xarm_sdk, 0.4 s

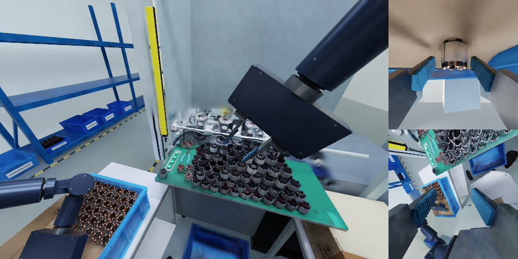R 386 -103 544, 25 38 -89, -57 -68 -46, 52. L 220 441 145, -82 8 -57, -10 -99 0, 53. Base. Camera 143 0 739, 86 -1 -51, -1 -100 0
right.set_servo_cartesian([386.0, -102.7, 543.8, -152.9, 2.7, -38.5])
right.set_gripper_position(483)
left.set_servo_cartesian([220.0, 441.2, 145.5, 179.6, 55.3, -6.2])
left.set_gripper_position(488)
base.move(0.0, 0.0, 0.0)

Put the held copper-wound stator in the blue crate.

right.set_servo_cartesian([386.1, -102.7, 543.8, -152.8, 2.7, -38.4])
right.set_gripper_position(478)
left.set_servo_cartesian([236.9, 438.7, 213.0, 179.8, 55.4, -5.8])
left.set_gripper_position(484)
